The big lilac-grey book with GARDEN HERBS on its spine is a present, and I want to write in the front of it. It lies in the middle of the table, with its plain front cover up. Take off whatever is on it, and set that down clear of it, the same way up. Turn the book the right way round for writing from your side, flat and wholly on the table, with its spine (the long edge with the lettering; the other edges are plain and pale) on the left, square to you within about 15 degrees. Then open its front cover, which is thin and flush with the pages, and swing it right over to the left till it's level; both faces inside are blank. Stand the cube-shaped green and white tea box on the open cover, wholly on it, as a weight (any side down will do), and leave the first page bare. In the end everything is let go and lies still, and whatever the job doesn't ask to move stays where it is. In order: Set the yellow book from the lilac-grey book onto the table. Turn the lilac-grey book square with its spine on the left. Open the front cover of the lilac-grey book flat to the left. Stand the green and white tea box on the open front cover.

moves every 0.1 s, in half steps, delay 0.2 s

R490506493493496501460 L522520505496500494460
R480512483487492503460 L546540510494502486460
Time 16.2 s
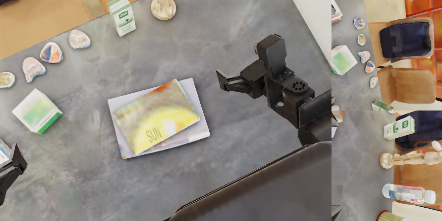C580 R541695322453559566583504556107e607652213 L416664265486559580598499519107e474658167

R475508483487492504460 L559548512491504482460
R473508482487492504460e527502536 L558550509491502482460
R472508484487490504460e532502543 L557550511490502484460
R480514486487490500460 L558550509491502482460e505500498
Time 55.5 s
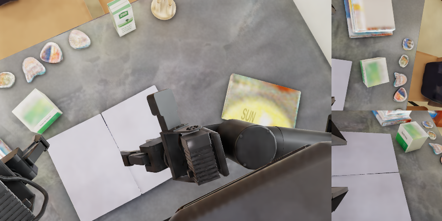C580 R485694266442581512577549539065e602657257 L423679261470587539579500561107e421622159

R562452550528518485500e521496486
R563454548526518484500
R563452548526516484500
R562452550528516485500
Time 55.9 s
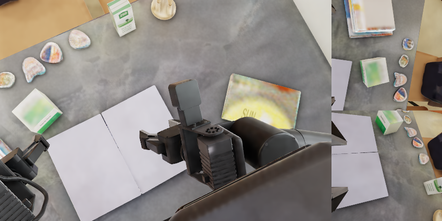C580 R498684276454582535587533536065e607656256 L423679261470587539579500561107e421622159

R536472530515510492500e509498491
R511492510e502502487
R504502502
hold
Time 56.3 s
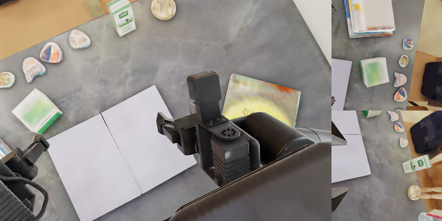C580 R507676284464579549592522533065e609655256 L423679261470587539579500561107e421623159

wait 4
L498514526497496496500
L493526553494492495500
L491522565496490494500
L493518571496490494500
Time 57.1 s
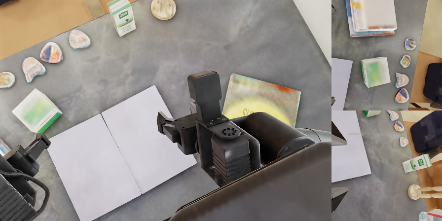C580 R507676284464579549592522532065e609656255 L422682263470588536578501563107e421625163

L494522569495490493500
L495520567496492491500e499524576
L496510543498496495500e492502547
L493506535498496499500
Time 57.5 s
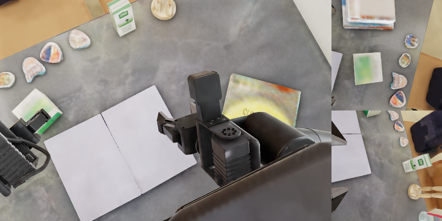C580 R507676284464579549592521532065e609656255 L421688275472592529573500568107e422633177

L497510532497496496500
L499510533498496495500
L497508528
L500506522498496499500e492492525
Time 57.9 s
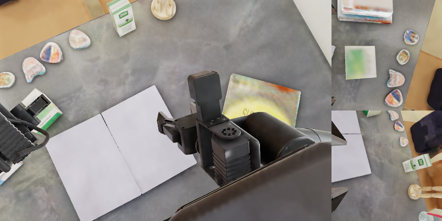C580 R507676284464579549592521532065e609656255 L420690281474593526571500571107e422635185

L500504518e487486520
L497502514498500499500
L496502512
L498502513499498497500
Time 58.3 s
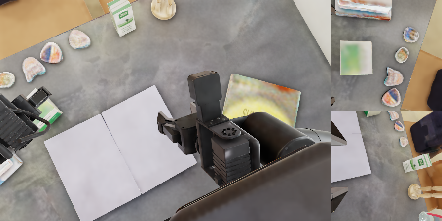C580 R507676284464579549592521532065e609656255 L420692285474593525569500572107e421635190

L503504513
L503504513e491490513
L503502508e490488511
L495498504
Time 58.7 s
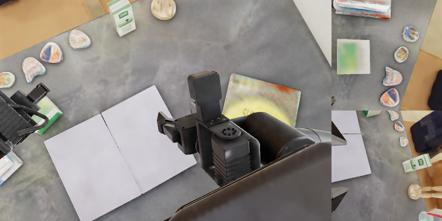C580 R507676284464579549592521532065e609656255 L420693287476594524569499573107e421635192

L496498503
hold
hold
hold
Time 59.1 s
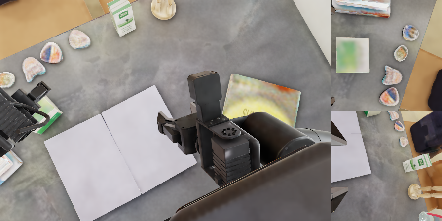C580 R507676284464579549592521532065e609656255 L419693288475594524569500573107e420634193

L499530502
L498560504
L503554499
L503554499498498499500
L497566505
L504552502
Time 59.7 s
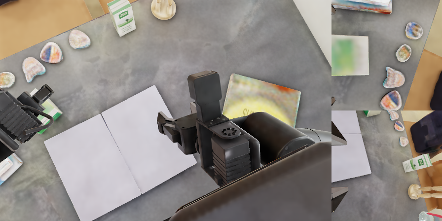C580 R507676284464579549592521532065e609656255 L418701288475594524569499573107e422635194

L500542504
L493544510
L492550512
L491550513
